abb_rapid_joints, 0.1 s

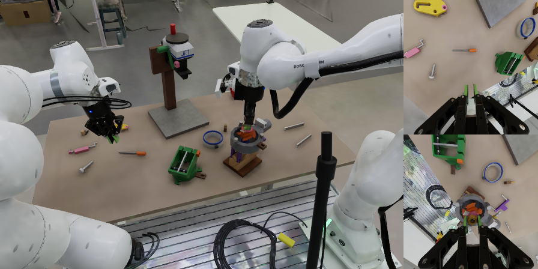R joints 44 -25 -3 -138 -1 113 -21, 301 -136 197, -1 0 -100, 91 -41 -1, 28. L joints -32 -28 22 -143 -1 116 9, 387 314 167, -8 -19 -98, -34 -92 21, 18. Camera -397 231 834, 72 -21 -66, -28 -96 0
T_ROB_R: MoveAbsJ [44.0,-25.0,-2.7,-138.1,-1.4,112.6,-21.4], vmax, fine, tool0;
T_ROB_R: g_MoveTo 28.0;
T_ROB_L: MoveAbsJ [-32.4,-27.8,22.2,-143.0,-1.1,116.2,8.7], vmax, fine, tool0;
T_ROB_L: g_MoveTo 17.6;

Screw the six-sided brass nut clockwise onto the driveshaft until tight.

T_ROB_R: MoveAbsJ [39.9,-24.9,0.9,-138.2,0.1,112.7,1.6], vmax, fine, tool0;
T_ROB_L: g_MoveTo 17.8;
